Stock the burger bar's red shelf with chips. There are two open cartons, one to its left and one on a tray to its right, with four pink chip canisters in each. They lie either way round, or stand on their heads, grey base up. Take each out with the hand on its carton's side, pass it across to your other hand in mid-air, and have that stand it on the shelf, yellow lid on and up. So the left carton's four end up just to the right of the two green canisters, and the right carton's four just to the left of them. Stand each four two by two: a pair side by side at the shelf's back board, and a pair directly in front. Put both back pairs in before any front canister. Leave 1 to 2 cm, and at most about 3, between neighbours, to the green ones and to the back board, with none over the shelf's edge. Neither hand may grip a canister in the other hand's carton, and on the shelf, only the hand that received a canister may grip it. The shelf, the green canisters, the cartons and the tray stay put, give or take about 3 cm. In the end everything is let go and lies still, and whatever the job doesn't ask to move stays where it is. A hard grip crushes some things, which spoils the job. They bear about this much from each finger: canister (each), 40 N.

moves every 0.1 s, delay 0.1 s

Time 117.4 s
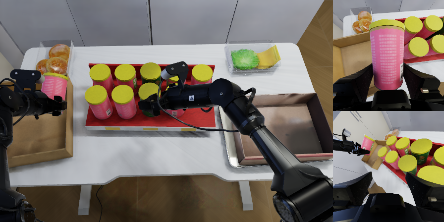C561 R484652343422557525558552563089 L416664346511585552599495488068

R473483483490490511500 L538487484514513499500
R473483482490490511500 L538488484515514500500
R473482482490489511500 L538491484516514500500
R474482482491489511500 L538492485516514500500
R482487486493492507500 L525493491512509500500
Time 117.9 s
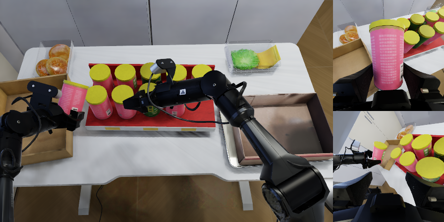C561 R473646339412546509542568561089 L433662338524575562594498465068

R484491487495493506500 L522494492512507500500
R484494489496494505500 L521495492513507500500
R483495490496495504500 L521496491513507500500
R487496491498495503500 L515495494510505500500
R489497492498496502500 L511496495509503500500
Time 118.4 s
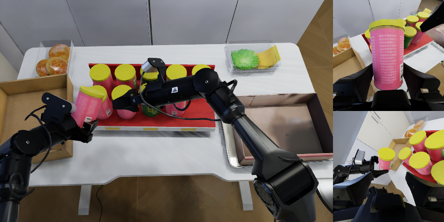C561 R467645337409542504536572559089 L441661334531567567589503455068

R491498493499497502500 L510496495508502500500
R491499494499497501500 L509497495508502500500
R492500494 L507497496508502500500
R492500496 L506497497507502500500
R493499496 L506497497507502500500
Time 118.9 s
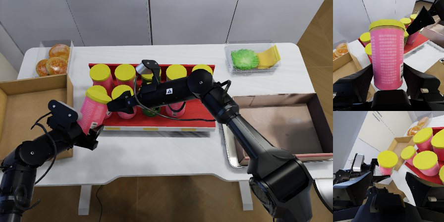C561 R465646336409542502535573559089 L445662331534563570587506451068

R493499497 L506497497507501500500
R494498498 L505497497506501499500
R496498499 L502497499505500499500
R497497499 L500496500504499499500
R498497498 L499496501503498500500
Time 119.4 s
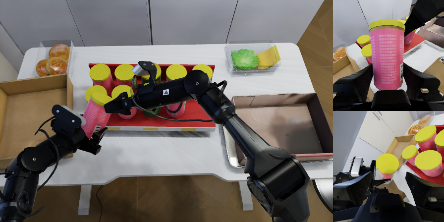C561 R463647336409542501534573559089 L447662330537560571586508449068

R498496498 L499496501503498500500
R498497498 L498497501503498500500
R499497499 L497497501503498500500
R499498499 L498498501
L499498501
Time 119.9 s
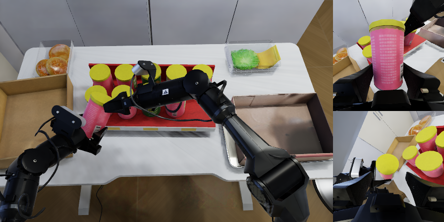C561 R463646336409541501534573560089 L447661330535559573586509450068

hold
hold
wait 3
R492502498
R484505498
R475508497
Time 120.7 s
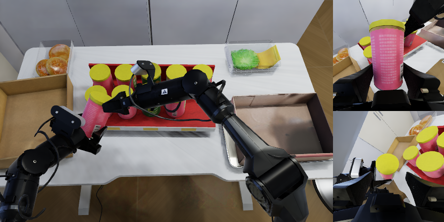C561 R461646335409541500533573560089 L447661331535558573587509451068

R470510500
R472510503
R476510504
R483508504501502500495
R488506504501502500495
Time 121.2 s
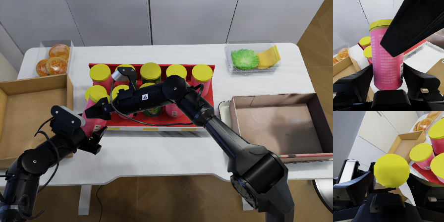C561 R449651333409541498532574559086 L447661331535558573587509451068

R494503505502502500490
R498500505502502500490
R500499505502502500490
R500499504502502500490
R500498503502501500490
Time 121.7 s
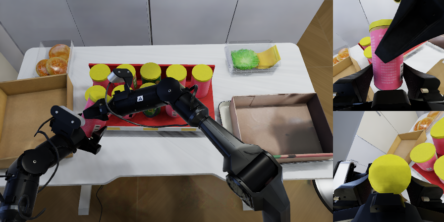C561 R448652334409541499533574559069 L447661331535558574587510451068

R500497502501501501490
R500497501501501501490
R500497501501501501495
R500498501501501501495 L501501499499500499532
R500498501501501501495 L501501499499500499532
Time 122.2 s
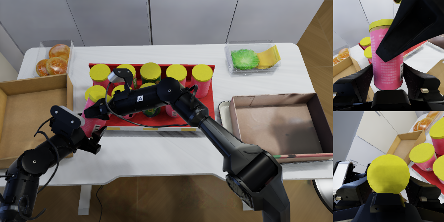C561 R448652334409541500533573559068 L447661331535558574587510451080

R501498501501500500505 L497496493499500499520
R501498499 L493491487
R510495501 L490485478
R519492503501500499500 L488480474
R529491507504501497500 L486476472501500502500
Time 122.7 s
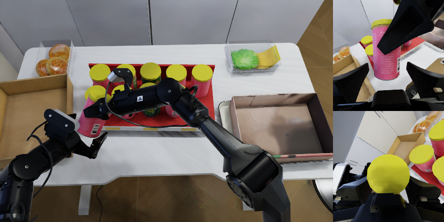C561 R450650335409541502534572560069 L443657324535558573587508452099

R537492512506503496500 L485476471502499502500
R541495515507503494500 L484477472504495504500
R541498516508504493500 L483479473506493505500
R541500515508504492500 L489486483505495503500
R541501515509504491500 L495492492503498502500
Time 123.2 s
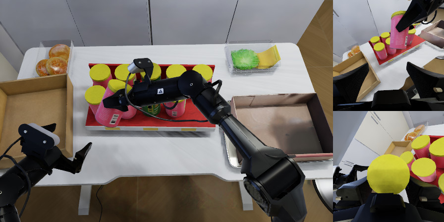C561 R464646341411545512541564565069 L436648314526555580590516460099

R542501515509504490500 L500496498
R543502515509504490500 L500498499
R543502514509505490500 L501498499
R543503514509505490500 L501498499
R543503513509505489500
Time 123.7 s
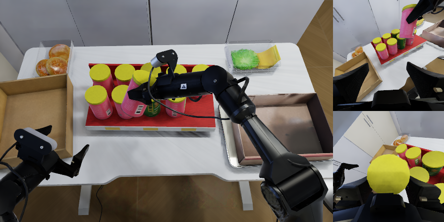C561 R481645347418552525552550569069 L436648313526554580590517460099

R543502514509506489500
R544502513509506489500
R544502513509506489500
R545503513509507488500
R545503512509507488500
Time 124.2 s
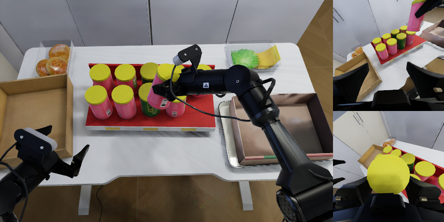C561 R499644352429559540565531570069 L437648313526554580590517459099

R546504512509507488500
R547504512509507488500
R547506511508508488500
R546507511508508488500
R544513510508507488500
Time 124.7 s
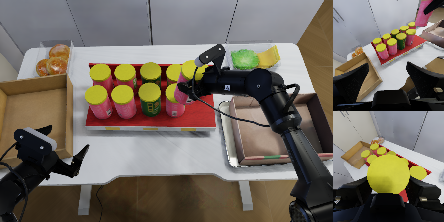C561 R515645355441563551573514567069 L437648313526554580590517459099

R543518510508506488500
R530528511506505491500
R519536511504503493500
R508541510502502496500
R503542509
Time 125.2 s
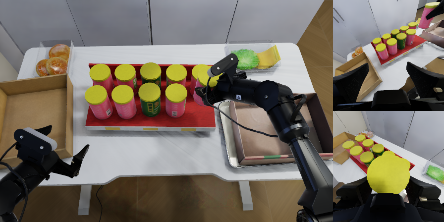C561 R526656357451565559577500564069 L437648313526554580590517459099

R501530508
R501528507
R501528507
R500529506
R500524505
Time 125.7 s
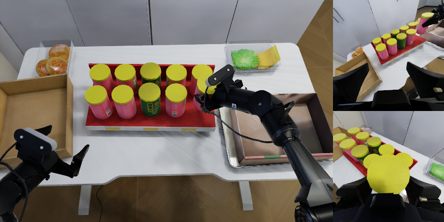C561 R526666359452564560578500563069 L437648313526554580590517459099

R500521504499501499500
R501518503
R501518503
R501518502
R501517502499502499500
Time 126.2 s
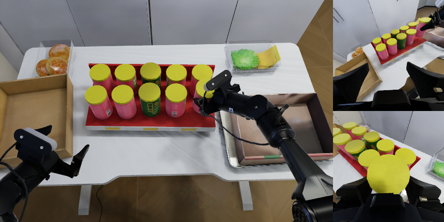C561 R526672360452564561578499563069 L437648313526554580590517459099

R501517502
R501516502
R501515502
R501512501
R501510501
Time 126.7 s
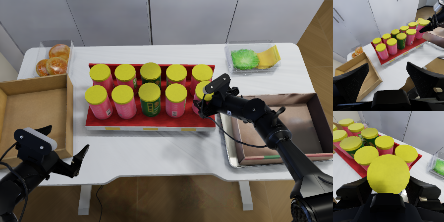C561 R526675360453563562579498562069 L437648313526554580590517459099

R501508501
R501508501
R501508501
R501508501
R501506501
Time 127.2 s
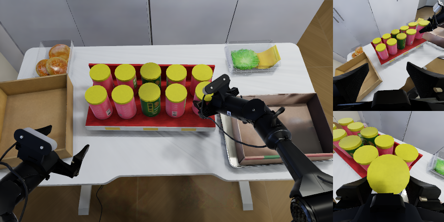C561 R526676360453564561579499562069 L437648313526554580590517459099

R501504500
R501502500
hold
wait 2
R498506502498500500500
R495511504
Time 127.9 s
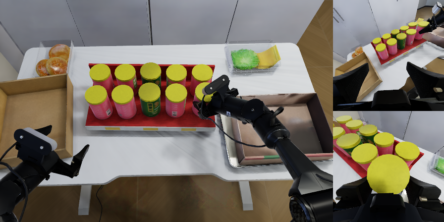C561 R526678360454565560579499562069 L437648313526554580590517459099

R495513505498500499500
R494511505499499500500
R495506504
R496503504
R497501503
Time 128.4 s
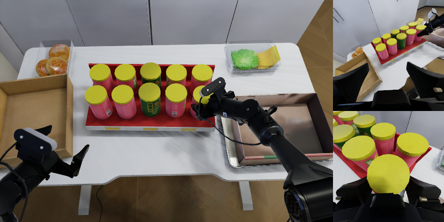C561 R525683361454567558579501561069 L437648313526554580590517459099

R498502502
R498502501500500500514
R498502500499500500513
R498502499499500500507
R499502499
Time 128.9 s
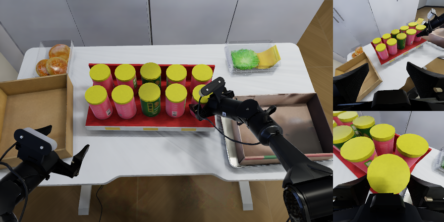C561 R525683362454567559579501561081 L437648313526554580590517459099

R502495494
R507489490
R512481482
R516475476
R517472474
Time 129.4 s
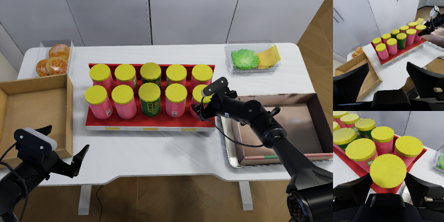C561 R528678359455566560579499561081 L437648313526554580590517459099

R517471474
R515470475
R515469476
R515469476
R515468477
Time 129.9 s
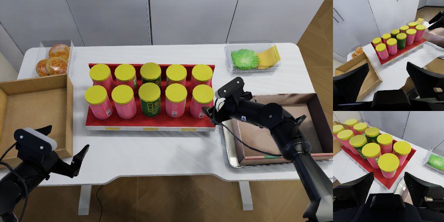C561 R534666350454567559579500561081 L437648313526554580590517459099

R510477484
R505487491
R502495495
R501496497
R501496497
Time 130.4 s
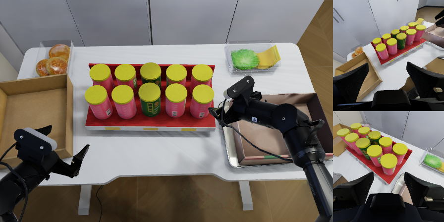C561 R536661347454567559579501561081 L437648313526554580590517459099

R500496497
R500496498
R500497499
hold
hold
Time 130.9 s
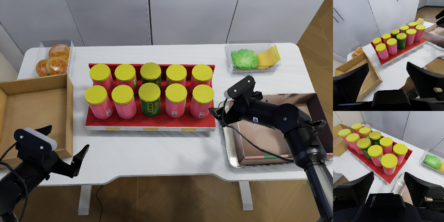C561 R537660346454567558579501562081 L437648313526554580590517459099

hold
hold
hold
hold
hold
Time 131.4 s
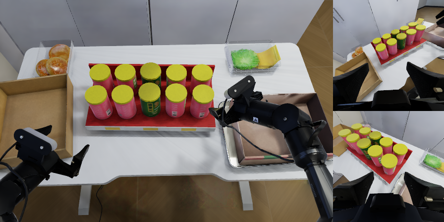C561 R537660346454567558579501562081 L437648313526554580590517459099

hold
hold
hold
hold
hold
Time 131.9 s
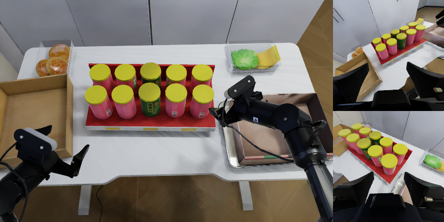C561 R537660346454567558579501562081 L437648313526554580590517459099

hold
hold
hold
hold
hold
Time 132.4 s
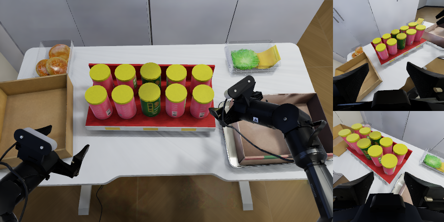C561 R537660346454567558579501562081 L437648313526554580590517459099

done
